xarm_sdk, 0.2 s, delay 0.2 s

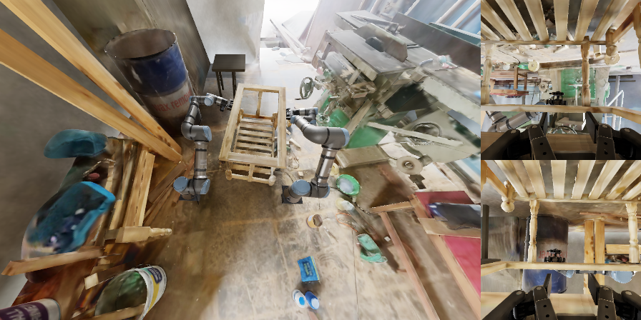R 716 -372 448, 9 97 -23, -100 9 -3, 55. L 811 54 448, -14 -95 -26, 99 -14 -2, 57. Camera -329 -19 1390, 49 2 -87, 3 -100 -1
right.set_servo_cartesian([716.1, -372.3, 447.7, -172.6, 76.7, -87.8])
right.set_gripper_position(532)
left.set_servo_cartesian([811.3, 53.9, 448.1, -176.3, 74.7, 85.3])
left.set_gripper_position(556)

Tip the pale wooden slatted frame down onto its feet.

right.set_servo_cartesian([720.8, -373.5, 441.0, -174.1, 76.6, -89.3])
right.set_gripper_position(542)
left.set_servo_cartesian([815.6, 51.6, 448.8, -176.9, 75.2, 84.7])
